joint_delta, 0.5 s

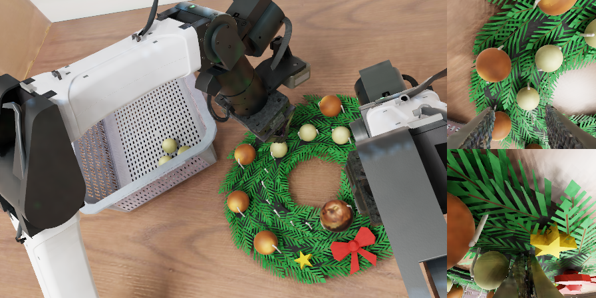R joints 22 104 54 -35 -22 89, 265 -80 31, -5 38 -92, -92 -37 -10, 0. L joints -25 121 95 -61 0 9, 374 73 79, 4 -2 -100, -58 -82 -1, 45. Camera -2 -201 699, 43 44 -79, 21 -90 -39

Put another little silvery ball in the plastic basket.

R501516491502518499500 L491535460539501502501
